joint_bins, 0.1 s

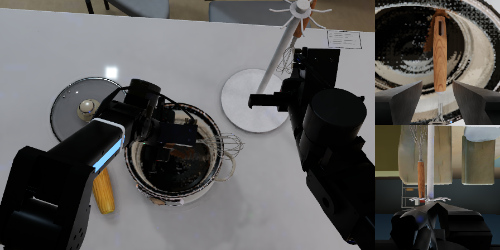R joints 18 75 53 4 20 4, 430 -188 413, 93 -6 -36, 6 100 0, 0. L joints -20 127 81 -25 22 79, 409 37 133, 11 -40 -91, 97 -16 19, 42. Camera 146 7 914, 36 -1 -93, -4 -100 0

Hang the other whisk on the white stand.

127 120 117 134 127 129 0 127 129 128 130 127 127 133
